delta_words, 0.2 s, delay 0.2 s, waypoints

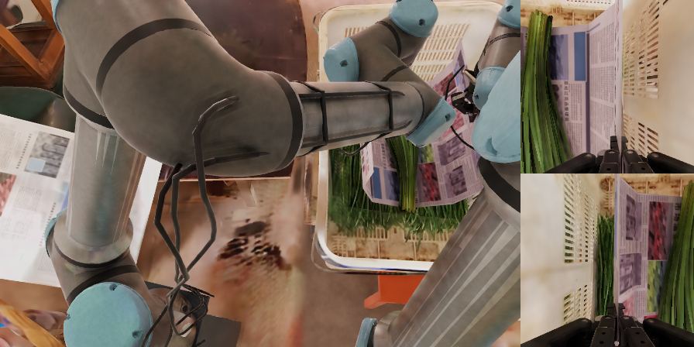R 411 773 467, 12 99 -1, -99 12 5, 3. L 162 771 483, -13 99 1, -99 -13 6, 3. Camera 962, -10 91 41, 99 11 0

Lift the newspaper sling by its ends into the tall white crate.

R right 1 down 37 ccw 1 tipleft 2 close 3 L down 36 near 1 tipright 2 close 3
